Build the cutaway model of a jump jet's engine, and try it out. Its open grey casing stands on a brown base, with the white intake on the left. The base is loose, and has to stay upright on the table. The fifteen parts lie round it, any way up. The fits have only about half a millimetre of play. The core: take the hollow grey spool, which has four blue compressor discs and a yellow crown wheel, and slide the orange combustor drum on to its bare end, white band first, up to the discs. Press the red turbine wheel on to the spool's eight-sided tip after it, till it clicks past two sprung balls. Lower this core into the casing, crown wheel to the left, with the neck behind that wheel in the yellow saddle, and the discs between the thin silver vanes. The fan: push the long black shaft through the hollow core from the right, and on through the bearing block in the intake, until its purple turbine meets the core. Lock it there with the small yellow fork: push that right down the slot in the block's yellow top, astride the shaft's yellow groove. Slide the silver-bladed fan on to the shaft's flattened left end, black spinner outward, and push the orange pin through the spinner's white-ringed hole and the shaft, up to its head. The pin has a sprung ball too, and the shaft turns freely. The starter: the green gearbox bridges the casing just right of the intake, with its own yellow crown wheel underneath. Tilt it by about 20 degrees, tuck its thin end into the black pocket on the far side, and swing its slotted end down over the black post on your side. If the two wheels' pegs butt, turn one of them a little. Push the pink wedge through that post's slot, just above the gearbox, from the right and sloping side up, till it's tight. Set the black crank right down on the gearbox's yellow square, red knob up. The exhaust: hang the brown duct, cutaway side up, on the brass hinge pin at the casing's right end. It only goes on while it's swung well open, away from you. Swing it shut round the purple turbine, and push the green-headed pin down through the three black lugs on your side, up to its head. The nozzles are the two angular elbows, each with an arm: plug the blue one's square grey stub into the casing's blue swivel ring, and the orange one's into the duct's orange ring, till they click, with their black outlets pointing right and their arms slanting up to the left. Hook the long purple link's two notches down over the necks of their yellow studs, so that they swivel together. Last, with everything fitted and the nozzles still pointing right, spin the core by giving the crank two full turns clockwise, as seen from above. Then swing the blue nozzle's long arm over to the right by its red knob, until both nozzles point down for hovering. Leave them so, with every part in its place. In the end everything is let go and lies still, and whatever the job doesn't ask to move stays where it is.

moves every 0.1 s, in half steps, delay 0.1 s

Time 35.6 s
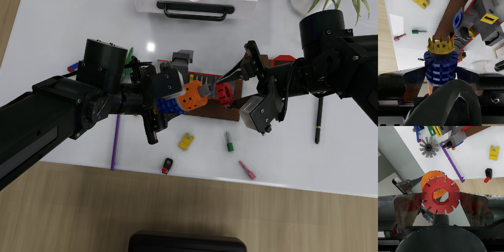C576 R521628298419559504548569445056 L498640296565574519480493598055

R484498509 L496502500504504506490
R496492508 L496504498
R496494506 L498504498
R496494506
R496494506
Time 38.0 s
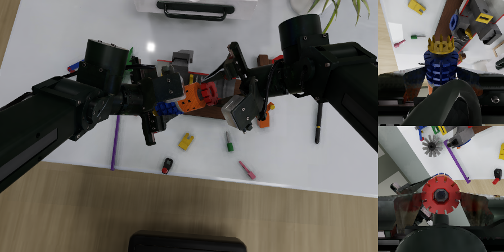C576 R515631300418556506545571445056 L496641296563576519481490598055

R482510495 L504496500
R482510493 L506496500
R479512491498496500490 L508496500
R484510493 L504498500
R486510495498496500490
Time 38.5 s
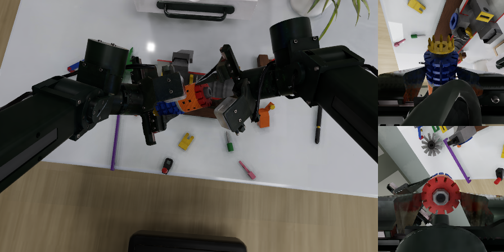C576 R512632299417556505545571445056 L497641296563575519482491598055

R484510495
R482510493498496500490
R480510493498494500490 L504496500
R477512491496494500490 L506496500
R479512489496494500490 L508494498
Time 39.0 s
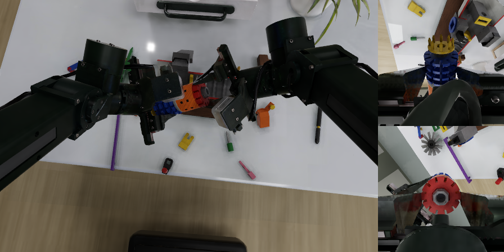C576 R511633300417555503545570445056 L495641297561576520480490598055

R479510487498494498490 L510494497
R479508487 L512492497500502494490
R481508487 L514490497500502494490
R481508487 L514490497502504494490
R483506489 L514490497502504494490
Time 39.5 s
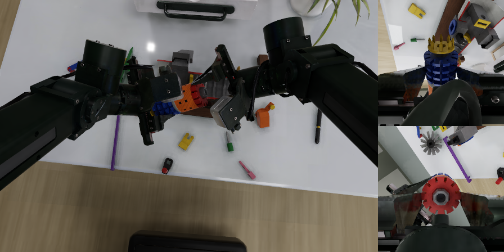C576 R510634300417556502545570445056 L495642296561577520480491598055

R483506489 L514490497502504494490
R483506489 L514490499502504494490
R483506489 L514490499502504494490
R483506489 L514490499502504494490
R488504493 L514488499502504494490
R492502494500498500490 L514488499502504494490
R494502496 L514490499502504494490
R496502498 L514490499502504494490
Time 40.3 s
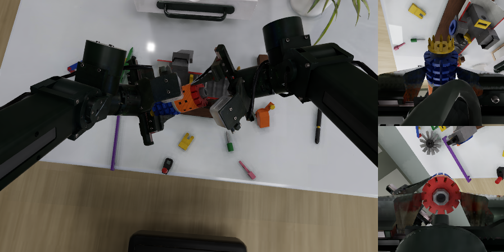C576 R510634300417556502545570444056 L495642296561577520480491598055

R496502498 L514490497502504494490
R494502496 L512492497500504494490
R492504496 L510492495500502494490
R492504496 L508492496500502494490
R492504496 L508494496500502494490
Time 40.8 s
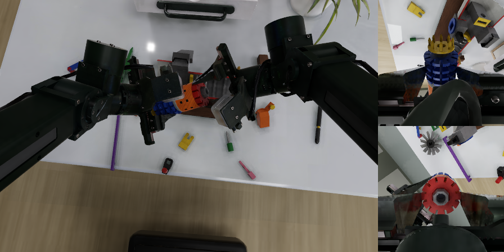C576 R511633300417555502545569444056 L496642297561576520480490597055

R492504496 L508494496
R492506494 L508494496
R492506494 L508494496
R492506496502498498515 L508494496
R492506496502498498515 L506494496
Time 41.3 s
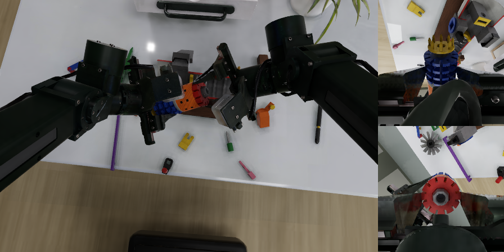C576 R511633300417555502545569444057 L496641297562576520480490598055

R492506496502498498512 L506496496
R500506498 L471518512501490514490
R506506500 L461528516499486520490
R504504500 L468524510499490516490
L480518505499494512490
